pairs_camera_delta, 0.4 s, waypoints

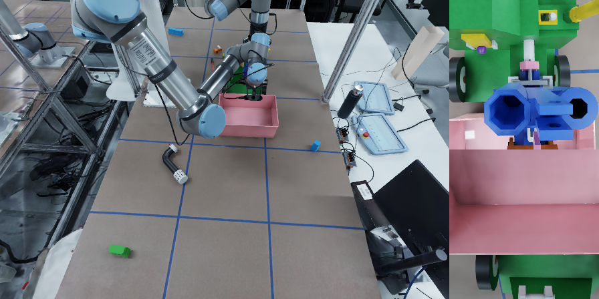R 147 -346 1227, 5 -14 99, -100 -6 5, 49. L 151 -458 1134, 1 56 83, 100 7 -6, 14. Camera 1012, 0 -57 -82

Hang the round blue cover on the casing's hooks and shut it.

R: rotation rx=+0.1 ry=+0.0 rz=+0.0 grip=-40 | L: position x=-1 y=+4 z=+5 rotation rx=+0.1 ry=-1.0 rz=-0.5 grip=-14
